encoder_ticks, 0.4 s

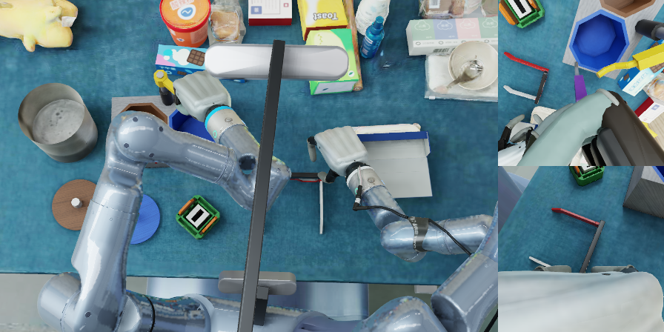R joints 47 -74 15 -119 -31 56 -49, 359 -109 112, -21 42 -88, 89 46 0, 27, tips -14 102 116, -28 127 135, -31 81 85, -49 78 81, -63 79 64. L joints -113 -81 -31 -92 -63 109 55, 412 116 241, 14 -24 -96, 88 48 1, 11, tips 14 102 111, 35 117 132, 29 80 71, 47 78 67, 63 84 55. Camera -44 -4 1356, 30 3 -95, 10 -99 0
2579,1211,2222,697,1690,2681,1486,27,-14,102,116,-28,127,135,-31,81,85,-49,78,81,-63,79,64,758,1124,1691,1000,1327,3284,2674,11,14,102,111,35,117,132,29,80,71,47,78,67,63,84,55

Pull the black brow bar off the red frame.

2579,1211,2222,697,1690,2681,1486,32,-14,102,115,-28,127,135,-31,81,85,-49,78,81,-63,79,64,675,1022,1728,1341,1211,3332,2717,0,14,102,111,35,116,132,29,80,71,47,78,67,63,84,55
